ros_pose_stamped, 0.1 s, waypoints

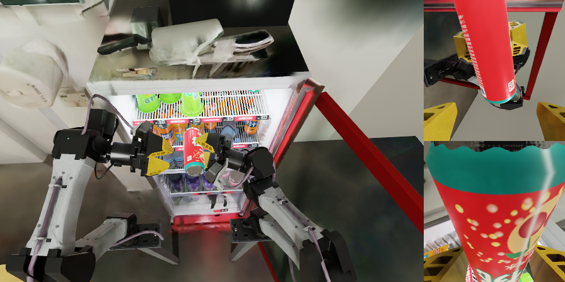R 178 -23 297, 27 94 22, 20 -28 94, 54. L 133 57 332, -1 -96 -28, 4 -28 96, 75. Camera -151 -48 852, 53 -3 -84, -6 -100 0
right_pose: {position: {x: 0.1778, y: -0.0235, z: 0.2973}, orientation: {x: 0.168, y: 0.601, z: 0.782, w: 0.004}}
right_gripper: {position: 0.0542}
left_pose: {position: {x: 0.1328, y: 0.0569, z: 0.3315}, orientation: {x: 0.800, y: 0.015, z: -0.017, w: 0.600}}
left_gripper: {position: 0.0746}

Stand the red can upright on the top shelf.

right_pose: {position: {x: 0.1720, y: -0.0183, z: 0.3118}, orientation: {x: 0.110, y: 0.622, z: 0.775, w: 0.005}}
right_gripper: {position: 0.0348}
left_pose: {position: {x: 0.1268, y: 0.0534, z: 0.3347}, orientation: {x: 0.785, y: 0.031, z: -0.052, w: 0.616}}
left_gripper: {position: 0.0751}
